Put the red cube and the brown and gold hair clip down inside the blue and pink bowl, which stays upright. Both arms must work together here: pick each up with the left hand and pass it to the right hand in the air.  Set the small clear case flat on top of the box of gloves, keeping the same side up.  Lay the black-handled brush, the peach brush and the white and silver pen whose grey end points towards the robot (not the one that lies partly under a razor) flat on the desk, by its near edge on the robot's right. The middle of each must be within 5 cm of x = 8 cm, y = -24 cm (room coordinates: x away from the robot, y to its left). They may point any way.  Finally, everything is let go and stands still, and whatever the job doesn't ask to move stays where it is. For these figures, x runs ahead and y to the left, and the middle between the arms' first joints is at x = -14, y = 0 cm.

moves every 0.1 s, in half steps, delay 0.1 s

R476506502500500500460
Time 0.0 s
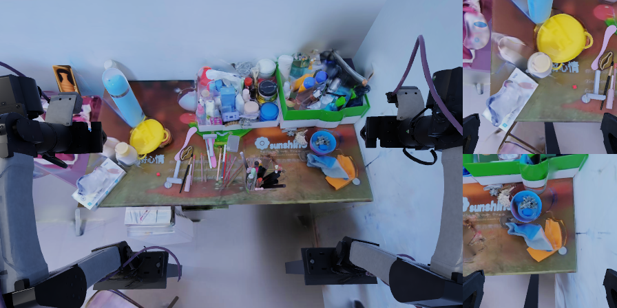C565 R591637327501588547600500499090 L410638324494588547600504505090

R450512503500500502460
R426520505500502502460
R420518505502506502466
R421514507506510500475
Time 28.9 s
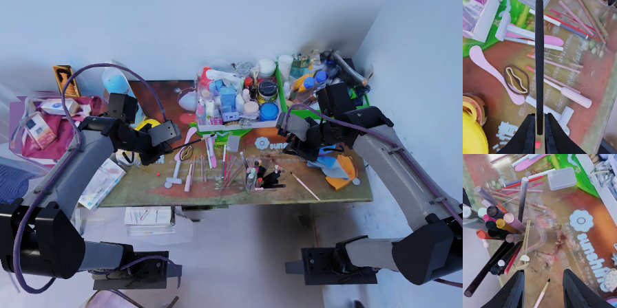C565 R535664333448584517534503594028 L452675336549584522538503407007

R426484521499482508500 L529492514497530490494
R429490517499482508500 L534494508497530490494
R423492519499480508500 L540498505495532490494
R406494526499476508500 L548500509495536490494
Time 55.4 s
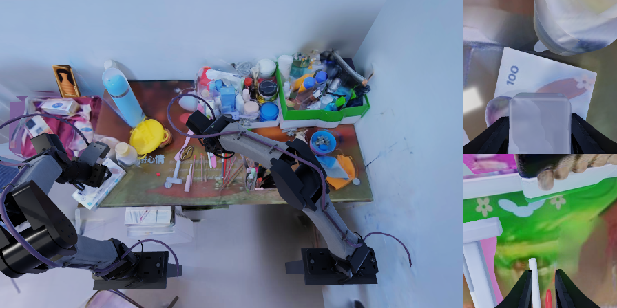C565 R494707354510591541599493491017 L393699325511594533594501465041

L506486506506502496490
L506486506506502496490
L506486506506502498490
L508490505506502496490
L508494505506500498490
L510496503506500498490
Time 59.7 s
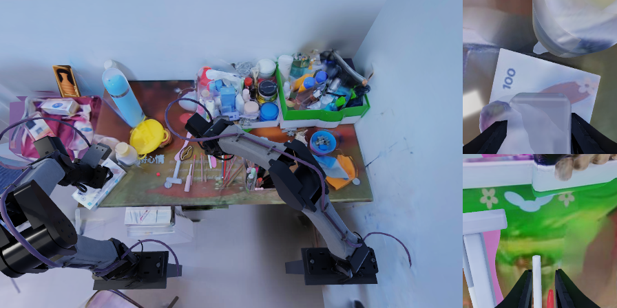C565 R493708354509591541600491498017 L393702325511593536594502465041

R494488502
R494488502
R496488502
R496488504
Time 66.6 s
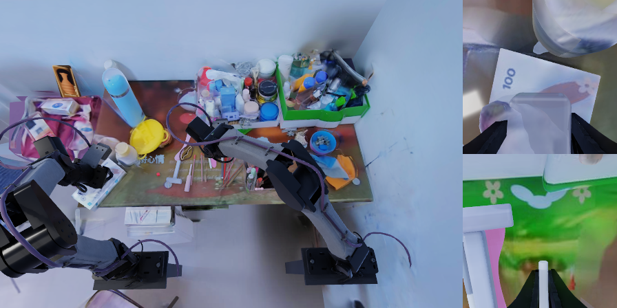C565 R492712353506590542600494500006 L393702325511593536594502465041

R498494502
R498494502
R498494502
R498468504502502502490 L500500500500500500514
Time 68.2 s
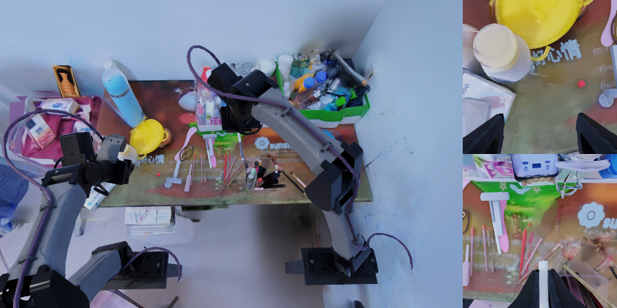C565 R506667349494597525599504509006 L418681324506586551599503483053

R563470486502488506495 L535506520528460502500
R575466489503486508495 L553518519530460502500
R548460503509490511495 L531502522528466500500
R544468507513488513495 L516506531532460500500
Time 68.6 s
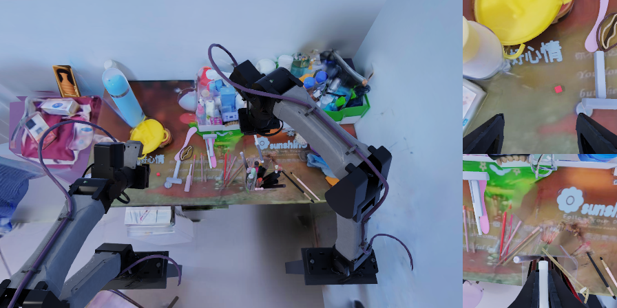C565 R520663345493598520599504514006 L430688322500584554600504494053

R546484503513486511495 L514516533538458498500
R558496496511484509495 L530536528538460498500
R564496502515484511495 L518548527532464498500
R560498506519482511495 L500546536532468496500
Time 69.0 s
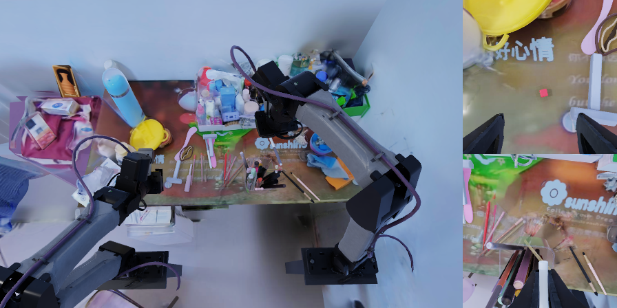C565 R529664342492598520598505519006 L435696321493580559600505505053

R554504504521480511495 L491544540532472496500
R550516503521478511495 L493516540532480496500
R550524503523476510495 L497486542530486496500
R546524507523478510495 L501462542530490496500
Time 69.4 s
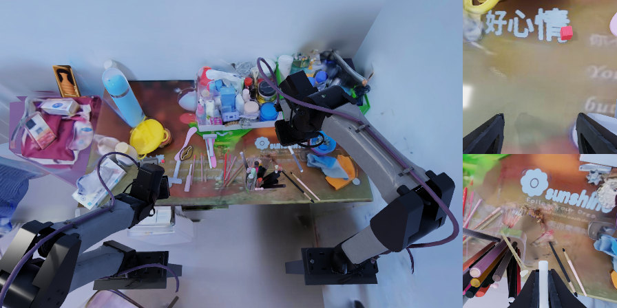C565 R542669337488597522596506527006 L434708322486578561599505516053

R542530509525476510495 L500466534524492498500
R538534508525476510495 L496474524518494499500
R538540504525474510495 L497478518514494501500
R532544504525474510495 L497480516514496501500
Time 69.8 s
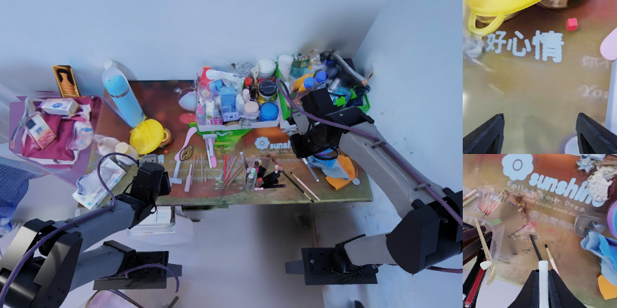C565 R552678333485596524593505535006 L434706324486575565598503517053

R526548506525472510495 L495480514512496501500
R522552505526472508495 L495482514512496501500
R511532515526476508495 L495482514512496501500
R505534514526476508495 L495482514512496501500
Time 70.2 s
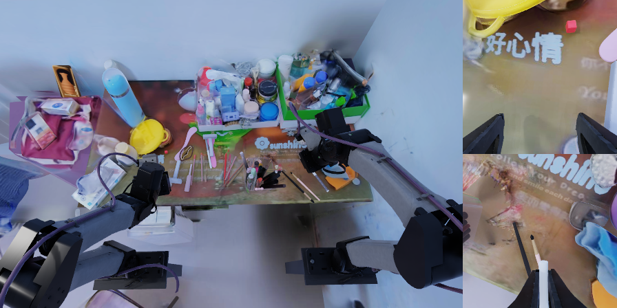C565 R558689329482595524590505544006 L435706324486575565598503517053

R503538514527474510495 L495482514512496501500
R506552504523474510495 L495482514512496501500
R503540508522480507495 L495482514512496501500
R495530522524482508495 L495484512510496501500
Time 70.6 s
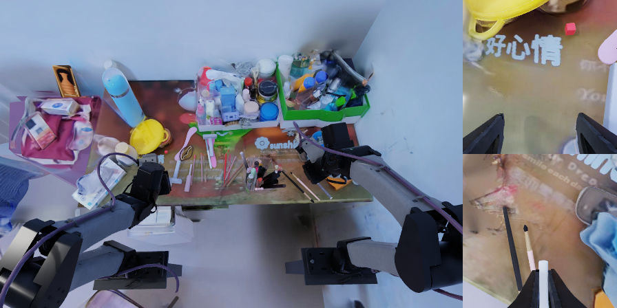C565 R561698325478594525585505553006 L435706325487574566598502517053

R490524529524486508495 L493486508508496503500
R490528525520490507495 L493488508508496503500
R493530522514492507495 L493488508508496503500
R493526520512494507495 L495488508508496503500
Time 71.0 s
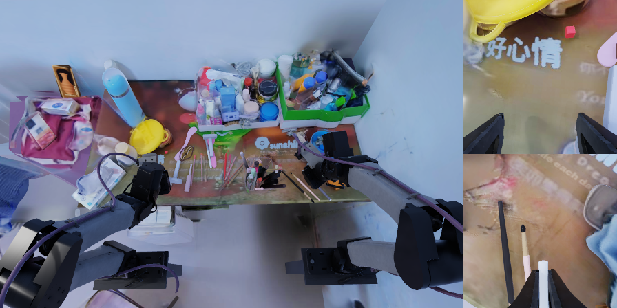C565 R561704325476593528581503559006 L435706325486574566598502518053

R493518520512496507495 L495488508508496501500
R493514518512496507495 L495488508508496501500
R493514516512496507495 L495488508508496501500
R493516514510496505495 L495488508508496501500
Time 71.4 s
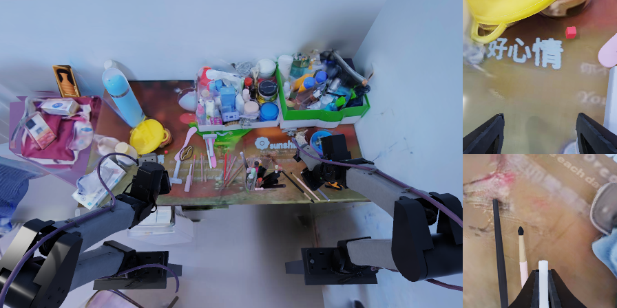C565 R561708326475592530579502561006 L434706325486573566598503518053

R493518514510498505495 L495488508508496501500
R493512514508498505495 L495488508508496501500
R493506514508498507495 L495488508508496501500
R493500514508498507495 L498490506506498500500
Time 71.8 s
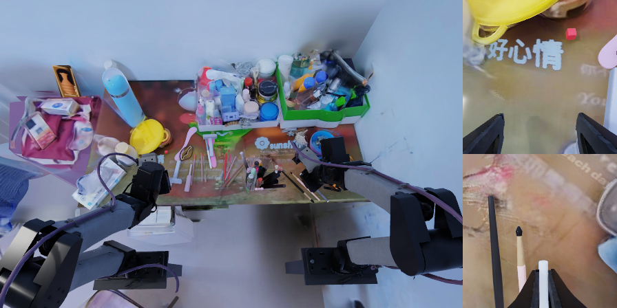C565 R561710326475592530579502561006 L434705326485573567598502519053

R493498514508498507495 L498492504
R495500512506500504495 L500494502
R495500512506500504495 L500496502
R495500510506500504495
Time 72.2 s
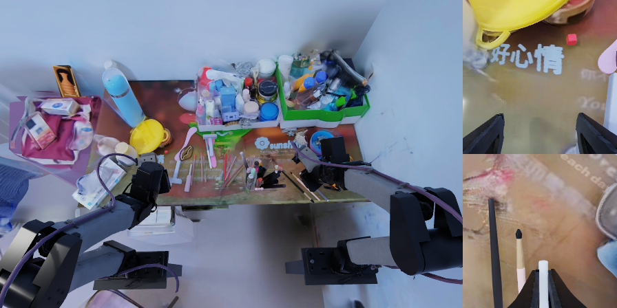C565 R561710326474592530579502562006 L434704326485572568598502519053

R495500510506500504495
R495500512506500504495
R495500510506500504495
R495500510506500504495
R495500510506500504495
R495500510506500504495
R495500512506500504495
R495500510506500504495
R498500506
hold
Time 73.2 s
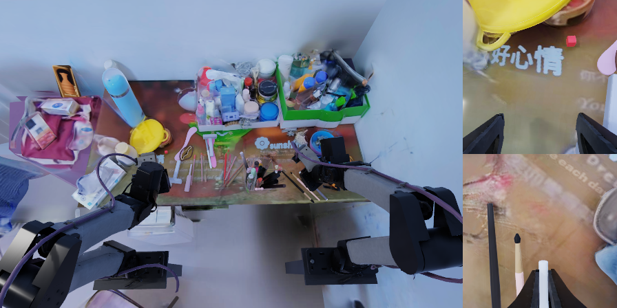C565 R561710327474591532579501562006 L434704326485571568598502519053

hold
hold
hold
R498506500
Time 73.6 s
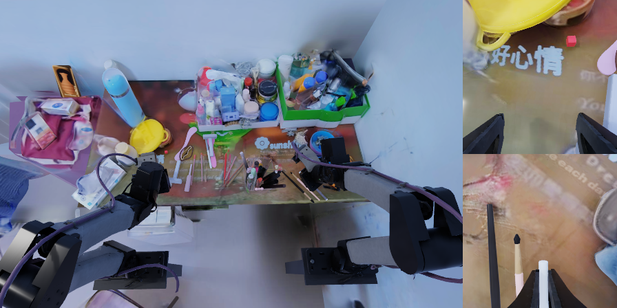C565 R560710327473591532579501562006 L434704326485571568598502519053

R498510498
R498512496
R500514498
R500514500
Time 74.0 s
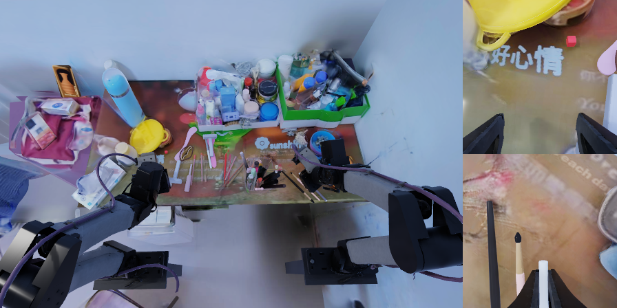C565 R560712327473590533579502562006 L434704326485571568598502519053

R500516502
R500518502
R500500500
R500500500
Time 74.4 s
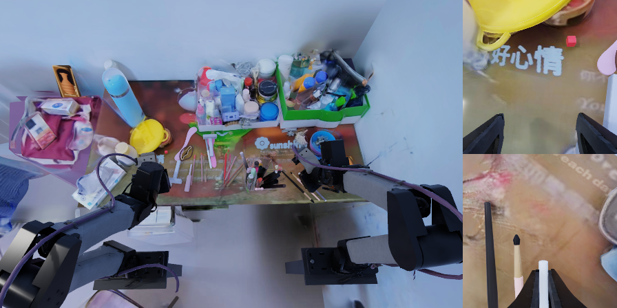C565 R560712327472590534579501562006 L434704326485571568598502519053

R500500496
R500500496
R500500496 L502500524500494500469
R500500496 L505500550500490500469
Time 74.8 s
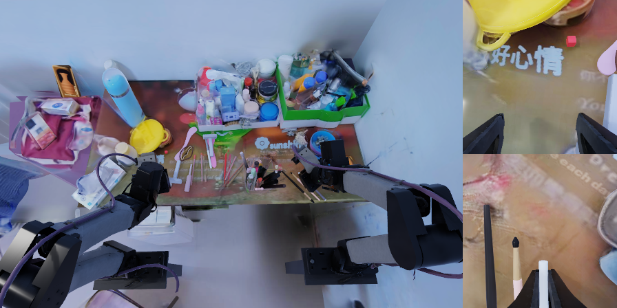C565 R560712328472590534579501562006 L434704326485571568598502520046

R500500496 L513502573500490500483
R500500496 L521496580504494498500
R502500496 L519496571506494498500
R502500496 L514498557
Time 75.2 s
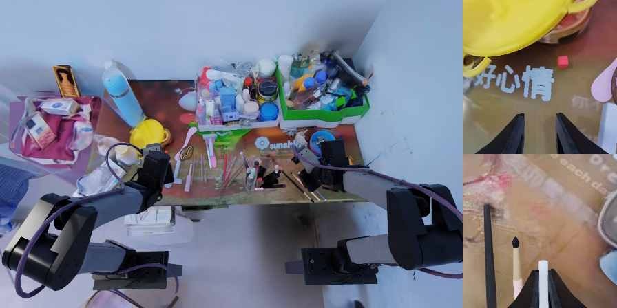C565 R560712328472590534579501562006 L437705335483572567598503522023

R502500496 L509500545
R500500496 L508502539
R500500496 L506502532
R502500496 L504504530
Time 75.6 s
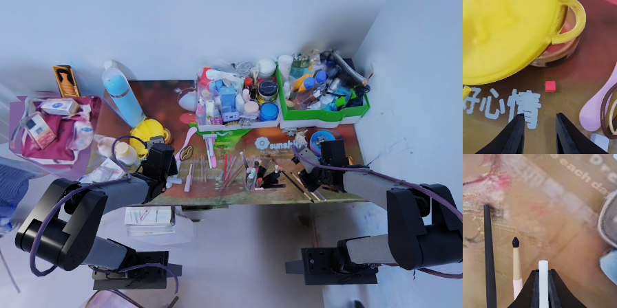C565 R560712328472590534579501562006 L439705341482571568597503522023

R502500496 L504504528
R502500496 L504504528
L504504528
R500500496 L502504526
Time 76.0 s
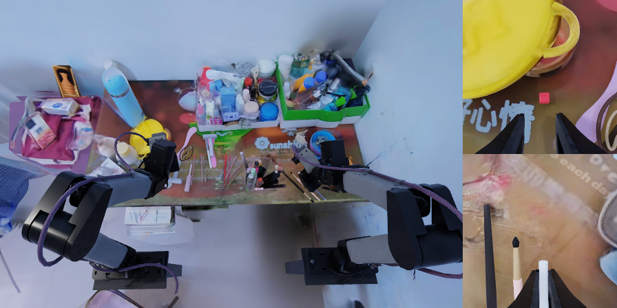C565 R560712328472590534579501562006 L439706344482571568597503523023

L501504520
L499504514
L499504510
L499504510
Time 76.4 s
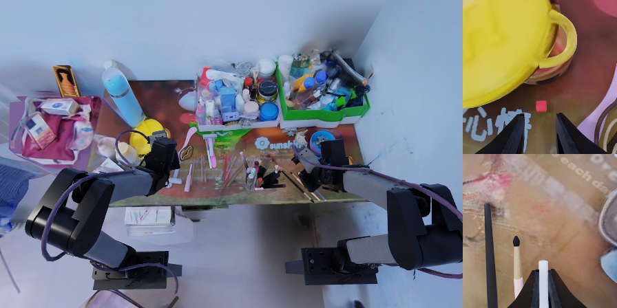C565 R560712327472590533579502562006 L440706346482571568597503523023

L501504508
L501502508
L501502508
L501502508
L502502506
L500504506
L502502506
L502502506
L502502506
L502502506
L502504504
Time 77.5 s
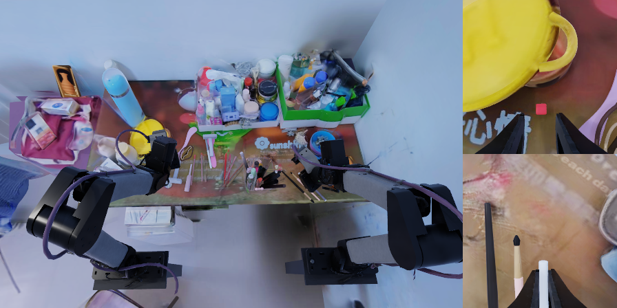C565 R560712327472590533579502562006 L440706346481571568597503523023

L500504504
hold
hold
hold
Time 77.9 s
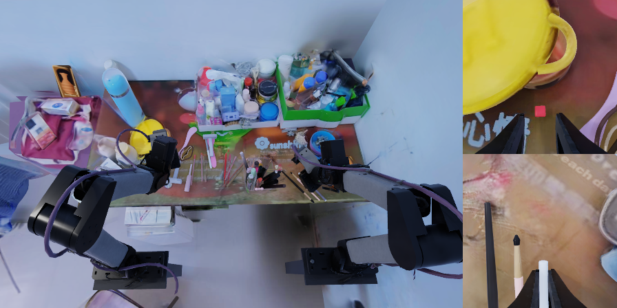C565 R560712327472590533579502562006 L440706347481571568597503524023

hold
L498506502
L496510506500498498500
L496510506
L500512504
L504510502
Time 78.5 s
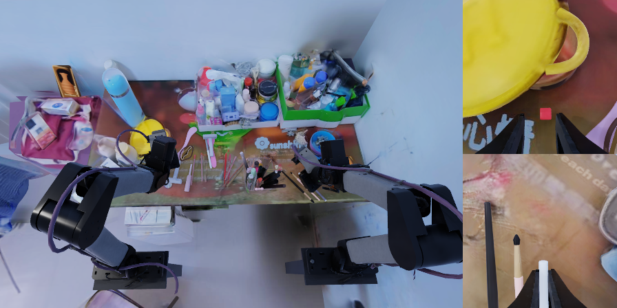C565 R560712327472590533579502562006 L438708347480571567597503525023

L504512502
L504514500
L504516498
L502516496
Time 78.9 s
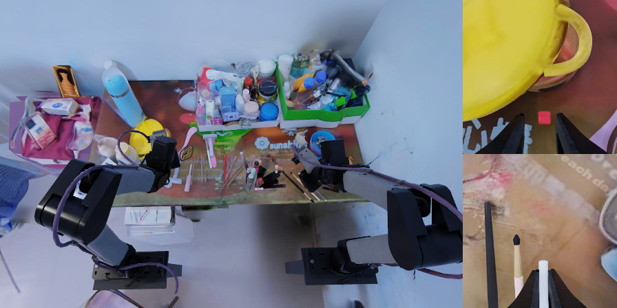C565 R560712327472590533579502562006 L439710348480571568597503525023

L502516494
L503514492
L501516488
L499516486
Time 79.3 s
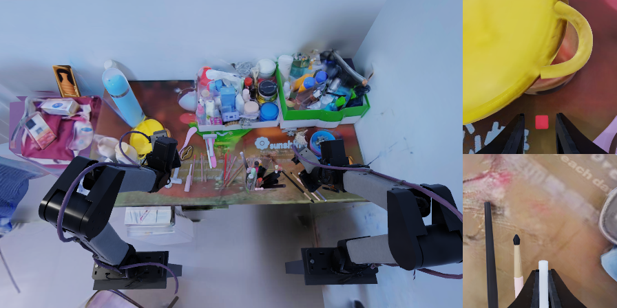C565 R560712327472590533579502562006 L439711349481570569597502525023

L499516484
L499516484
L499514486
L499514486
